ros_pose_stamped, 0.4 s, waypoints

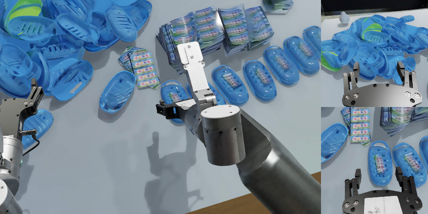R 487 -88 64, 67 3 -74, -1 -100 -5, 65. L 571 226 136, 96 -14 -24, -15 -99 1, 70. Camera 119 64 816, 44 -13 -89, -28 -96 0
right_pose: {position: {x: 0.4872, y: -0.0877, z: 0.0638}, orientation: {x: -0.933, y: 0.013, z: -0.358, w: 0.022}}
right_gripper: {position: 0.0645}
left_pose: {position: {x: 0.5708, y: 0.2263, z: 0.1358}, orientation: {x: 0.784, y: -0.056, z: 0.617, w: 0.048}}
left_gripper: {position: 0.0698}

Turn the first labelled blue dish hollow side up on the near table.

right_pose: {position: {x: 0.5180, y: -0.0867, z: 0.0301}, orientation: {x: -0.933, y: -0.001, z: -0.360, w: -0.002}}
right_gripper: {position: 0.0648}
